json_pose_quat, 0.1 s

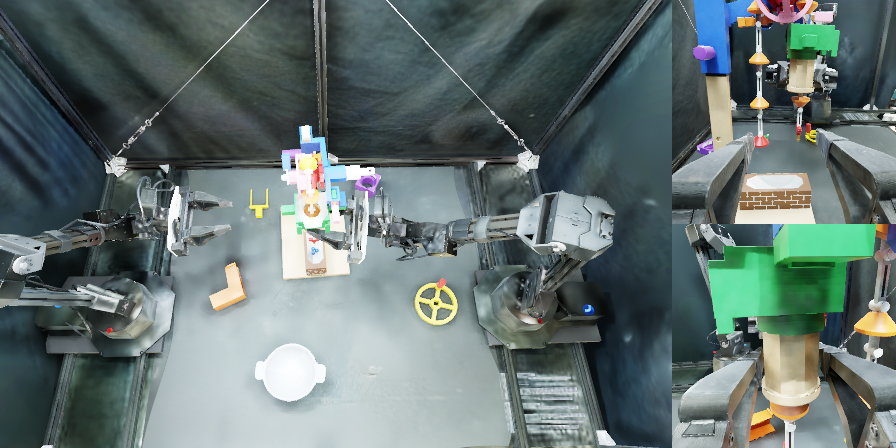R 122 21 272, 8 97 24, 100 -9 1, 39. L 148 205 243, 3 -98 19, -100 -2 5, 48. Camera -251 -6 1043, 43 -2 -90, -2 -100 2
{"right": {"position": [0.122, 0.021, 0.272], "rotation": [0.530, -0.452, -0.417, -0.583], "gripper": 0.039}, "left": {"position": [0.148, 0.205, 0.243], "rotation": [0.550, 0.470, -0.431, 0.539], "gripper": 0.048}}

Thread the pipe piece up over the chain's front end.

{"right": {"position": [0.121, 0.022, 0.273], "rotation": [0.571, -0.417, -0.448, -0.547], "gripper": 0.033}, "left": {"rotation": [0.549, 0.470, -0.431, 0.540]}}
